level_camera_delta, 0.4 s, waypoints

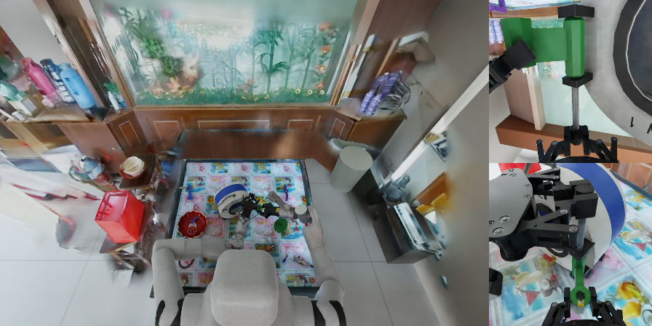R 95 1121 590, -79 49 37, 42 0 91, 24. L 46 1015 610, 27 -1 96, -96 0 27, 15. Camera 1237, 1 77 64, 100 -1 0

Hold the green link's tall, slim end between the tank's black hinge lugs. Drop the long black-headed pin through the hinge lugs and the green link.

R501500500500500500476 L500515500499500500485
